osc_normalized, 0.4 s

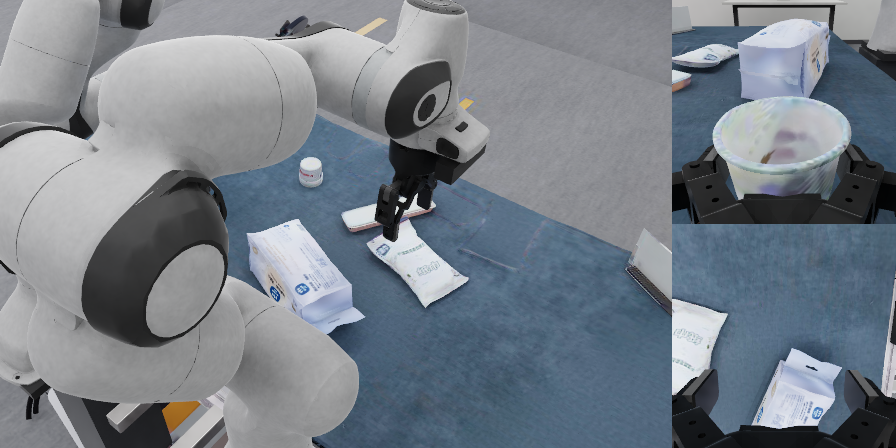R 325 -242 304, -4 0 -100, -100 -2 4, 85. L 331 278 67, -3 -97 -26, -100 3 1, 69. Camera -296 -593 963, 57 45 -69, 62 -79 0

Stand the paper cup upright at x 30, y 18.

[0.000, 0.000, 0.000, 0.000, 0.000, 0.000, -1.00, -0.001, 0.002, -0.121, 0.000, 0.000, 0.000, -0.62]
